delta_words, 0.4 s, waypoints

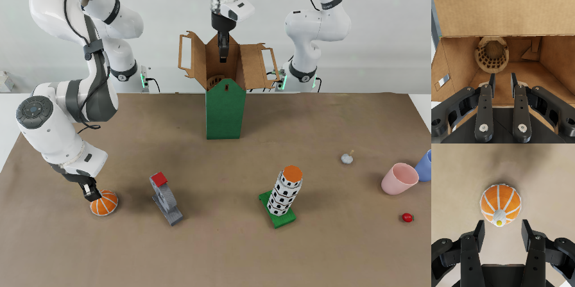R -334 762 376, 1 100 1, 48 1 -88, 51. L 36 612 793, 1 100 1, 2 1 -100, 28. Camera 878, 2 81 58, 100 -2 0

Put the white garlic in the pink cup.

R tipaway 0 close 1 L right 63 up 71 near 36 tipaway 1 open 2
